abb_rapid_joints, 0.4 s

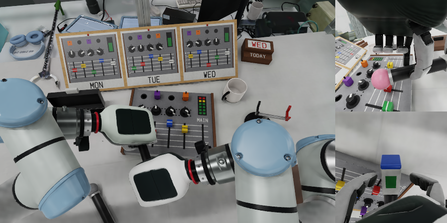R joints 16 -43 127 -244 -107 -178, 230 33 173, 34 10 -94, -25 97 1, 55, tips 30 97 209, 31 165 208, 11 102 144, -14 105 142, -31 108 141. L joints -31 -132 -122 56 115 133, 352 65 168, -2 -1 -100, 26 -97 0, 30, tips -29 98 211, -32 141 212, -14 98 148, 10 103 143, 26 109 141. Camera 157 -4 779, 46 -5 -89, -12 -99 0
T_ROB_R: MoveAbsJ [15.9,-43.2,127.4,-244.2,-107.1,-177.8], vmax, fine, tool0;
T_ROB_R: g_MoveTo 55.2;
T_ROB_R: Set_thumb [30.0,97.3,208.7];
T_ROB_R: Set_index [31.0,165.4,208.5];
T_ROB_R: Set_middle [10.9,102.2,144.1];
T_ROB_R: Set_ring [-14.0,104.6,142.2];
T_ROB_R: Set_little [-31.4,107.9,141.3];
T_ROB_L: MoveAbsJ [-31.5,-132.4,-122.4,55.8,114.9,132.9], vmax, fine, tool0;
T_ROB_L: g_MoveTo 29.6;
T_ROB_L: Set_thumb [-29.5,97.6,211.3];
T_ROB_L: Set_index [-31.7,141.3,212.2];
T_ROB_L: Set_middle [-14.5,97.8,147.9];
T_ROB_L: Set_ring [9.7,103.4,143.3];
T_ROB_L: Set_little [26.4,108.7,140.8];

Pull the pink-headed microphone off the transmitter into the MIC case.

T_ROB_R: MoveAbsJ [15.9,-43.7,126.9,-243.3,-107.1,-177.8], vmax, fine, tool0;
T_ROB_R: g_MoveTo 63.1;
T_ROB_R: Set_thumb [29.7,98.0,208.4];
T_ROB_R: Set_index [30.9,164.9,208.4];
T_ROB_L: g_MoveTo 0.0;
T_ROB_L: Set_thumb [-29.5,97.4,211.4];
T_ROB_L: Set_index [-31.7,141.0,212.1];
T_ROB_L: Set_little [26.4,108.7,140.6];
